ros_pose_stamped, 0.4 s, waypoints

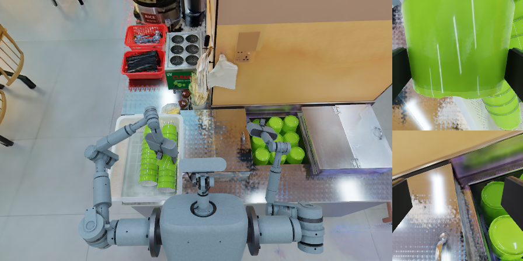R 635 -330 202, 81 5 -58, -13 -95 -27, 87. L 381 182 275, -11 -6 -99, 42 90 -10, 87. Camera -92 5 1427, 48 2 -88, -1 -100 -2
right_pose: {position: {x: 0.6345, y: -0.3296, z: 0.2024}, orientation: {x: -0.881, y: 0.122, z: -0.448, w: 0.093}}
right_gripper: {position: 0.0873}
left_pose: {position: {x: 0.3809, y: 0.1819, z: 0.2753}, orientation: {x: -0.216, y: -0.975, z: 0.041, w: 0.046}}
left_gripper: {position: 0.0869}

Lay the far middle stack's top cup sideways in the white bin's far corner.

right_pose: {position: {x: 0.6847, y: -0.4742, z: 0.1429}, orientation: {x: -0.866, y: 0.181, z: -0.457, w: -0.088}}
right_gripper: {position: 0.0880}
left_pose: {position: {x: 0.2956, y: 0.2983, z: 0.2241}, orientation: {x: -0.018, y: -0.985, z: 0.009, w: 0.174}}
left_gripper: {position: 0.0600}
